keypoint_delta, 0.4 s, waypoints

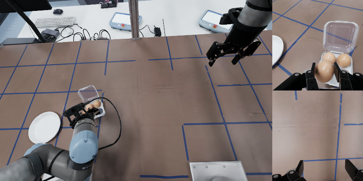R 333 404 296, 6 99 -14, 100 -6 1, 88. L -297 581 147, -43 73 53, 83 9 55, 41. Camera 694, -5 91 42, 100 5 0

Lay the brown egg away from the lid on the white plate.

L445513542473536422488505452
